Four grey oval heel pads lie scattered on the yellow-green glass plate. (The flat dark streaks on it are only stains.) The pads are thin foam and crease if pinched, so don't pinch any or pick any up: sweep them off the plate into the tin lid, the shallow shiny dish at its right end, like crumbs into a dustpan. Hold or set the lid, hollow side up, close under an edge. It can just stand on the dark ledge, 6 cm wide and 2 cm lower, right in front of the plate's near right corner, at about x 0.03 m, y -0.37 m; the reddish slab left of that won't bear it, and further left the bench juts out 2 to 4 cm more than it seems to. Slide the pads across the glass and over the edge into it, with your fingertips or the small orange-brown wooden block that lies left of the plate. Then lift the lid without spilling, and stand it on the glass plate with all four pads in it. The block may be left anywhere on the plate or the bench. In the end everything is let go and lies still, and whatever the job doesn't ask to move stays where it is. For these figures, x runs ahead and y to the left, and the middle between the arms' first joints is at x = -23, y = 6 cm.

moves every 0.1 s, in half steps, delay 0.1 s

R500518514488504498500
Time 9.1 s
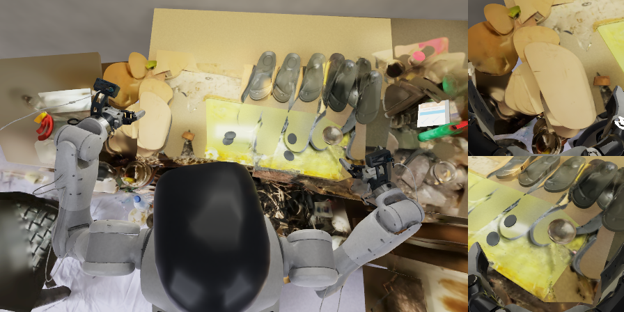C573 R608735330469528591595500532126e579755226 L414723365525557578594504467126e381732254

R500536526473508496500
R493554546460512492495e555474501
R493566556452514490495e580460505
R487578557443512489493
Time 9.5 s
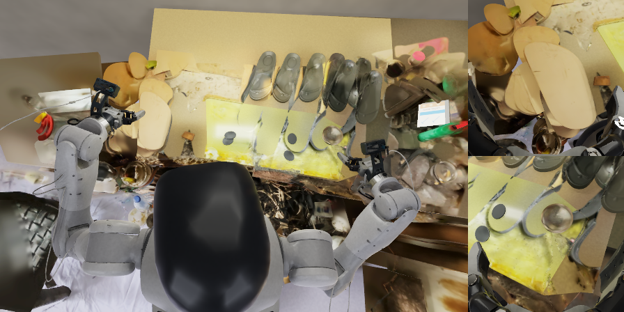C573 R610744337479549585597503522124e585752228 L414723365525557578594504467126e381732254

R491582558442514491500
R492576562446514491494e598426569
R492576560446514491500e598408581
R498570547450512490500
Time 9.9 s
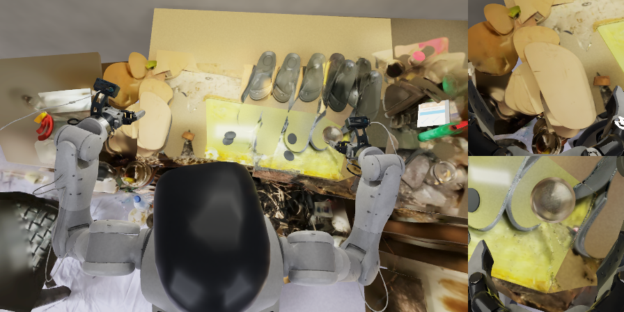C573 R608762350493582556600504507115e603740241 L414723365525557578594504467126e381732254

R499560541458512491500
R500540535470510493500e519458578
R497526529479506497500e514462559
R504512513489502498500
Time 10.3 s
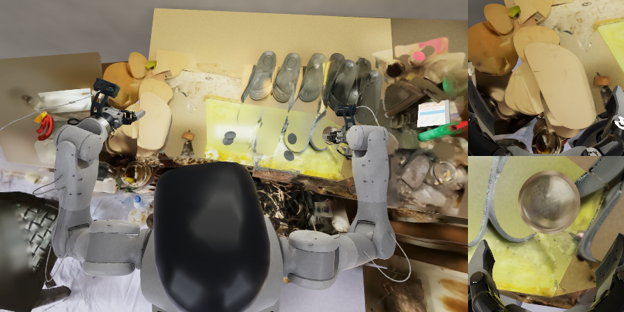C573 R609772356501593536600500499115e610731255 L414723365525557578594504467126e381732254

R501504504
hold
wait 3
R500518512500500500494
R499536520500500498494
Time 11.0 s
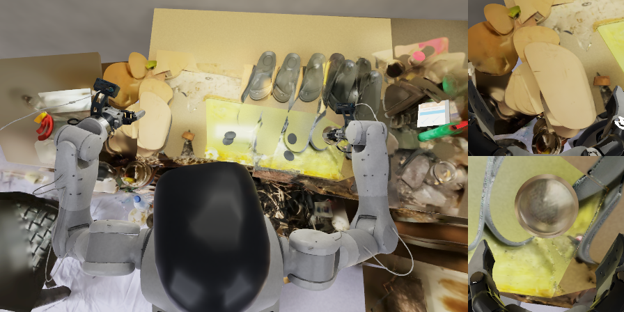C573 R609773358501594535600499500113e610729259 L414723365525557578594504467126e381732254

R496530515
R498526512e511480506
R500524514e513476506
R507528507
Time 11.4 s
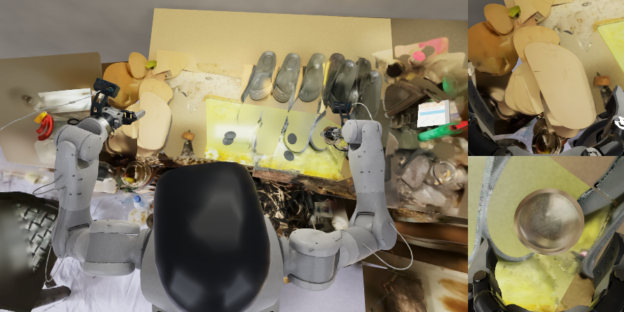C573 R609779361501594535600499500110e610728261 L414723365525557578594504467126e381732254

R499520508
R499516508500500500494
R499514506500500500494e507486503
R501514504e511482502
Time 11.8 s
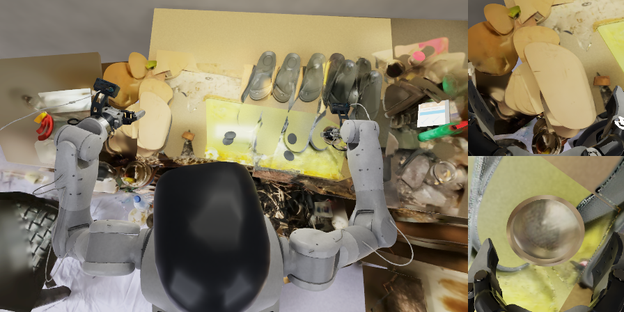C573 R608783362501594535600500500105e610727262 L414723365525557578594504467126e381732254

R504512501
R500512502
R498510502
R498506502500500500480
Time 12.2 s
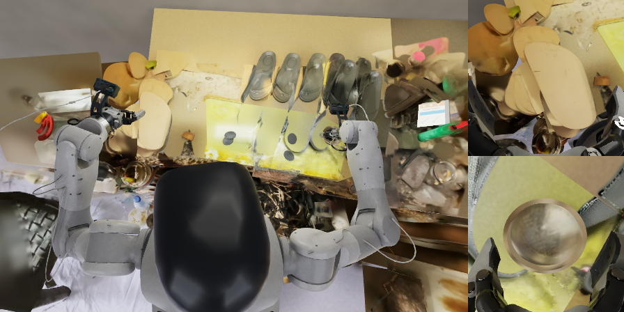C573 R609785362501594534600499500104e611726262 L414723365525557578594504467126e381732254

R500504502500500500480e504492499
R500502502500500500487e506492499
hold
hold
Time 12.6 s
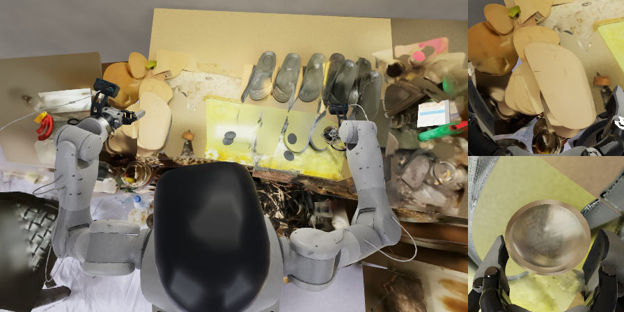C573 R608785363501594534600499500087e611725262 L414723365525557578594504467126e381732254

hold
R500500500500500500491
R500498500500500500491
R500498500500500500491
hold
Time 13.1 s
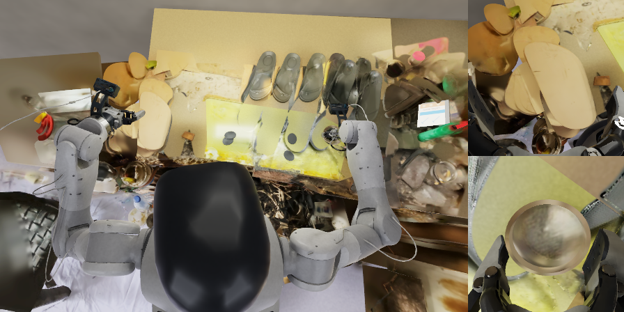C573 R609785363501594534600499500086e612724262 L414723365525557578594504467126e381732254

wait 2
R499478494
R498460490
R497458480
R495468468
R494488438e537450441
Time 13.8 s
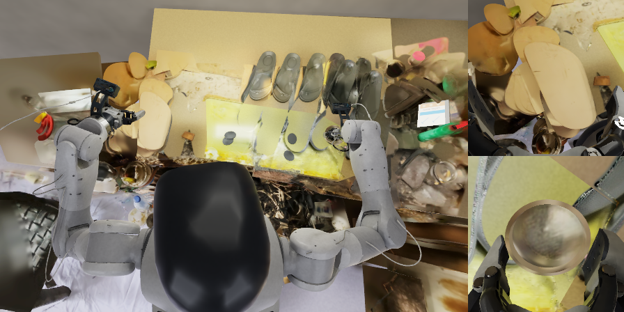C573 R608778358501594534600499499086e615719257 L414723365525557578594504467126e381732254

R491498420e542426424
R490508392
R486510377
R488512368497496496490
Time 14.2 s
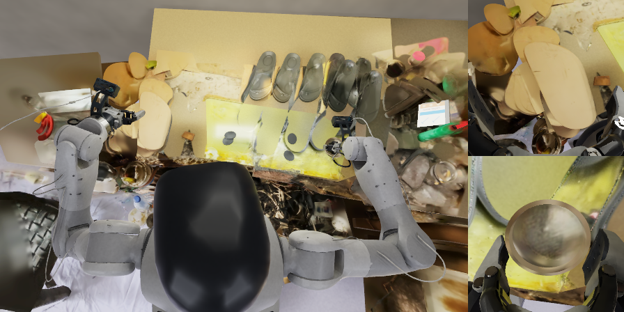C573 R605777340499593537600502498086e621698245 L414723365525557578594504467126e381732254

R490516364495496495490
R489520362491498495490
R486514377
R486516403e473432482
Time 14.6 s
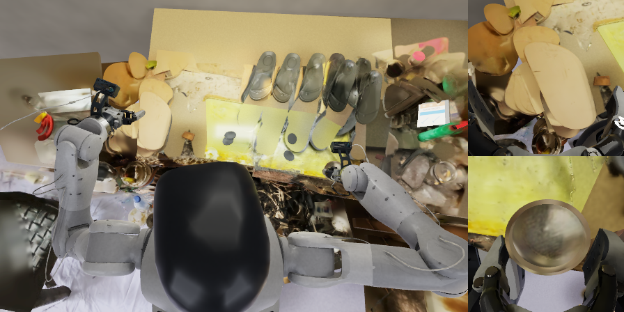C573 R603779316502594535600499499086e619667239 L414723365525557578594504467126e381732254

R489522419e480454491
R492524438
R493522455
R494512477
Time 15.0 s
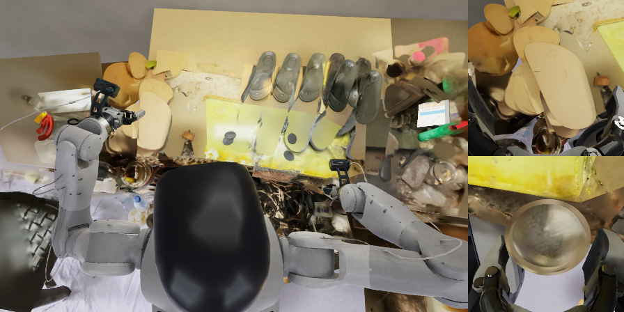C573 R602783304502594535600499499086e616660237 L414723365525557578594504467126e381732254

R494504489
hold
hold
hold
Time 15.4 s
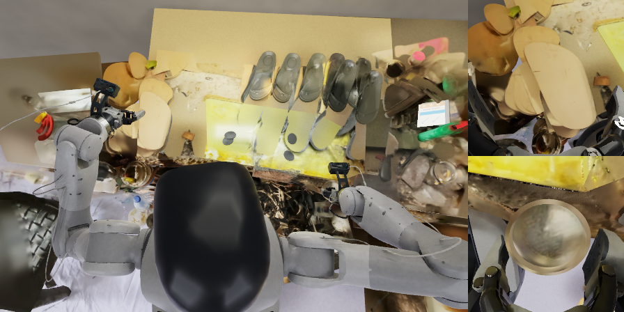C573 R602784303501594534600499499086e617660237 L414723365525557578594504467126e381732254

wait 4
R500512502
R499522504
R501524504
R501518506
R501510506
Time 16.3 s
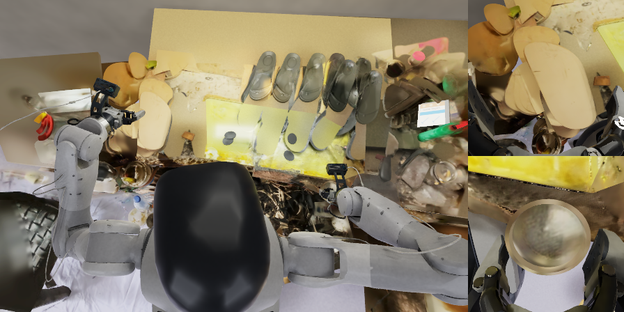C573 R601788303501594534600499500086e618663238 L414723365525557578594504467126e381732254

R501508506
R503510508
R503512508
R503512508
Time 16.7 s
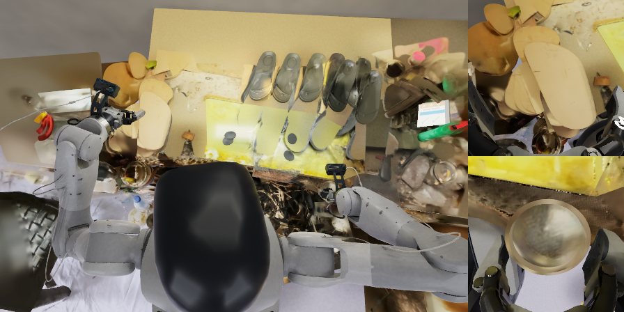C573 R601790303501594534600499500086e619665239 L414723365525557578594504467126e381732254

R503510506
R503504504502500500519
R503500504502500500519
R502500502500500500514
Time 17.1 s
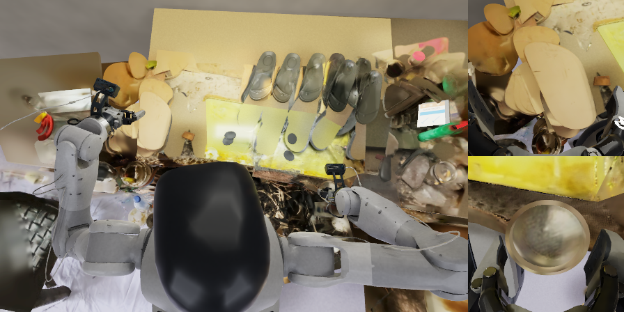C573 R601791304501594535600499500102e619667240 L414723365525557578594504467126e381732254

hold
hold
hold
hold
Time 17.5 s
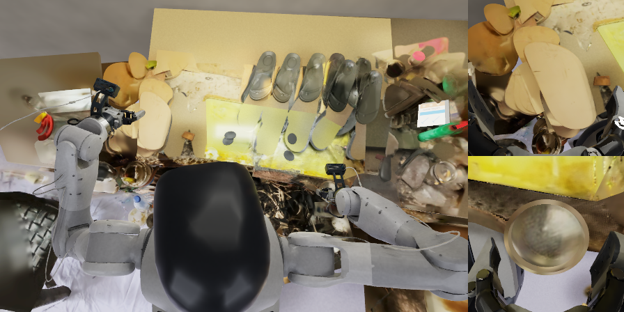C573 R602791304501594534600499500104e619665239 L414723365525557578594504467126e381732254

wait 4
R500474500
R500450500
R497438507
R492440511
R479456530502492502500
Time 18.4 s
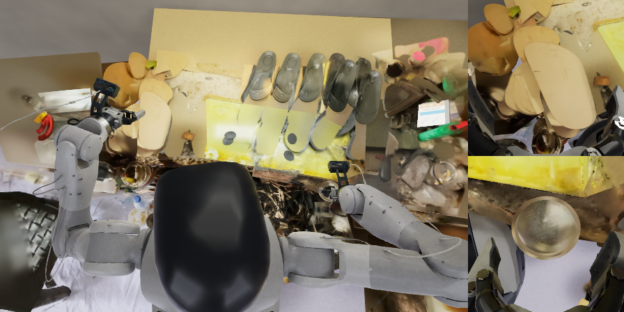C573 R601781304501594534600499499104e617660238 L414723365525557578594504467126e381732254

R469472544502486502500
R451482571502480502495
R440486593504478499495
R424486606504474501493
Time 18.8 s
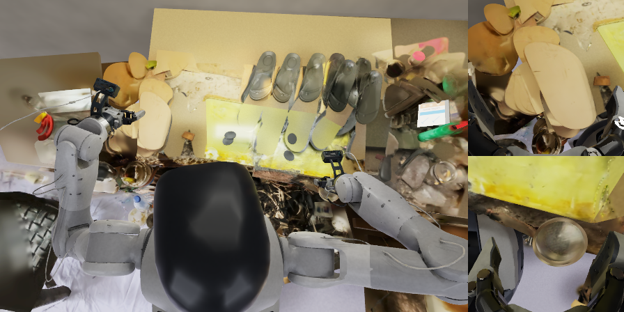C573 R592777317496594534599499512100e619669239 L414723365525557578594504467126e381732254

R414486605505472503495
R403488599505472505493
R393490591505474505495
R367488591505472507493e450358689
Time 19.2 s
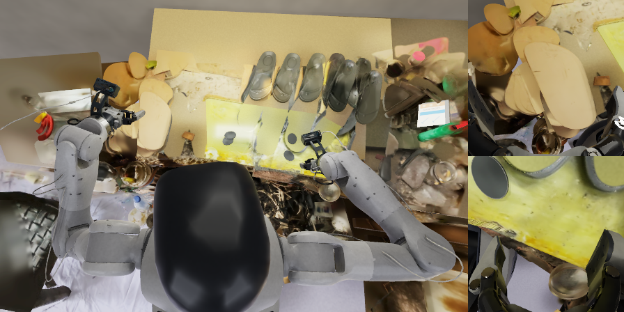C573 R578777333491594532595498532092e622698247 L414723365525557578594504467126e381732254

R341480593508466509500e443222734
R346488576506462499494e435170746
R331496568503456495500e410172754
R317498560505454491494e384178756
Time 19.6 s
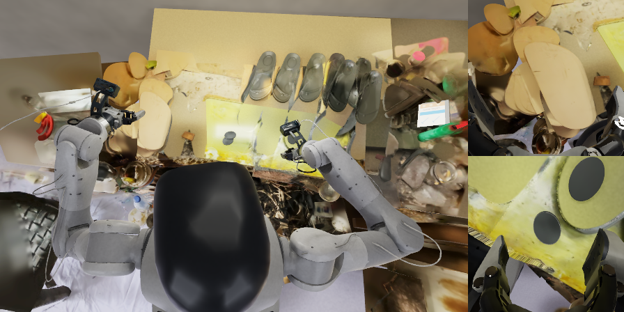C573 R555775343477592533590507544085e617711262 L414723365525557578594504467126e381732254

R314500555506452487495e359184752
R320502550507450483493e336198738
R336506549509452478500e314220713
R361512553512458474494e298256679
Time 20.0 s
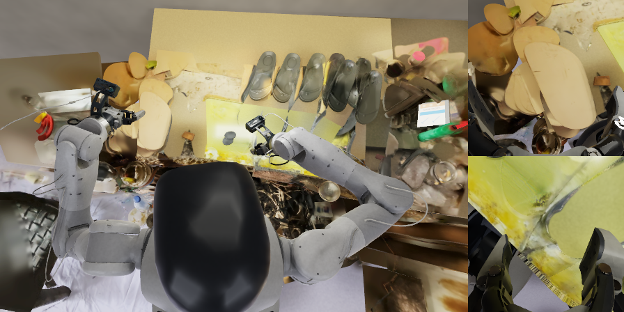C573 R518775345461589525575515565077e603696287 L414723365525557578594504467126e381732254

R387514567517464471500e296310639
R401510575518468475494e314384591
R393504554512472488500
R381508526504474497494
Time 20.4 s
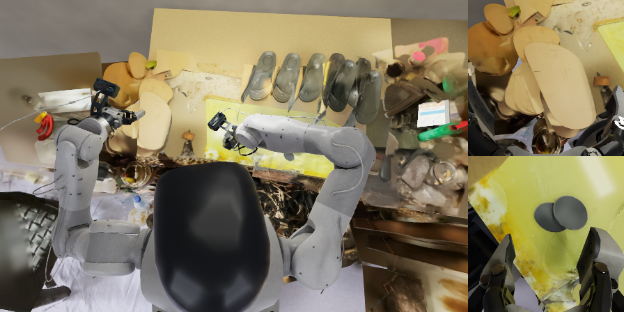C573 R493776355466591523558501582070e572675308 L414723365525557578594504467126e381732254

R369508517502472502500
R377506518502476502494e383512515
R388506519502478502500e384508507
R414504520504482499500
